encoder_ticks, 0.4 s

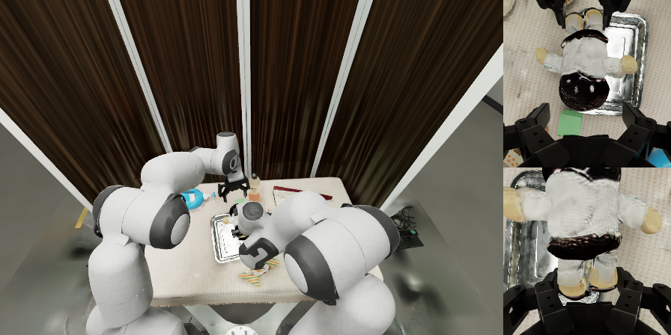R joints 35 0 -8 -158 -23 173 -12, 393 -26 106, 27 9 -96, 29 -96 -1, 62. L joints -15 18 -5 -109 -8 116 99, 528 25 188, -22 -7 -97, -33 94 0, 85. Camera -116 -49 1058, 70 0 -72, 0 -100 0
2451,2045,1952,251,1783,4020,1909,62,1874,2251,1992,813,1960,3362,3180,85

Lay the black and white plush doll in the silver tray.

2451,2045,1952,251,1783,4020,1909,35,1873,2273,1987,842,1967,3348,3197,85
